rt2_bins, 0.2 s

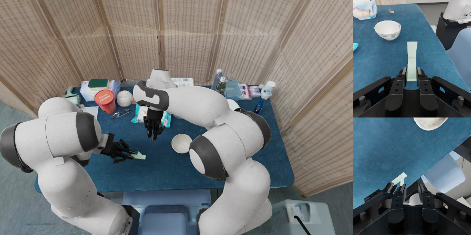R 363 81 209, -53 15 -83, -61 -75 26, 26. L 303 198 91, -4 -82 -57, -100 6 -1, 18. Camera -89 -47 1122, 52 1 -85, 3 -100 1

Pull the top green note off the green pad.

0 127 138 122 128 128 128 177 138 119 133 128 128 106 254
